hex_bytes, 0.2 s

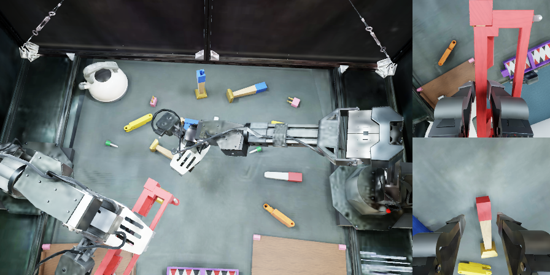R -35 866 253, -20 98 4, -58 -9 -81, 39. L -144 659 59, 5 100 -1, 88 -5 -46, 14. Camera 924, 1 94 35, 100 -1 0

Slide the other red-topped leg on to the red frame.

71D83D8AF85F74274D604800800800800800800FFF
